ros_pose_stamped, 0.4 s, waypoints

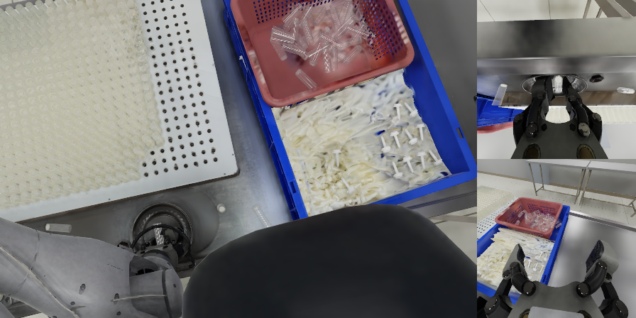R 354 -446 251, 90 36 -25, 37 -93 1, 121. L 218 184 16, 34 1 -94, -2 100 0, 14. Camera 189 28 936, 17 -4 -98, -21 -98 0
right_pose: {position: {x: 0.3544, y: -0.4455, z: 0.2510}, orientation: {x: -0.775, y: -0.154, z: -0.603, w: 0.113}}
right_gripper: {position: 0.1206}
left_pose: {position: {x: 0.2177, y: 0.1842, z: 0.0164}, orientation: {x: -0.010, y: 0.985, z: 0.003, w: 0.174}}
left_gripper: {position: 0.0137}

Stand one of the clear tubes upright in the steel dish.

left_pose: {position: {x: 0.2173, y: 0.1838, z: 0.0192}, orientation: {x: -0.014, y: 0.988, z: 0.003, w: 0.154}}
left_gripper: {position: 0.0000}
